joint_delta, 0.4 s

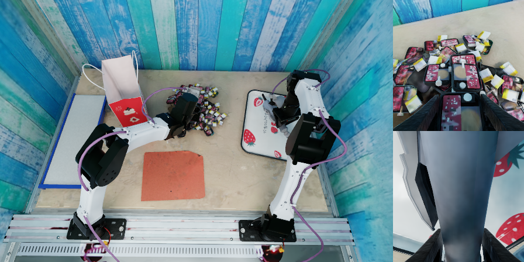R joints -13 132 118 -82 4 -33, 409 -408 70, -13 -4 -99, 35 -94 -1, 32. L joints -40 123 85 4 -19 -12, 485 -31 100, 81 -25 -53, -30 -95 -1, 37. Camera -45 -38 839, 47 -1 -88, 1 -100 2

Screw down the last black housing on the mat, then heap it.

R500500500500500500468 L499510489524495502498
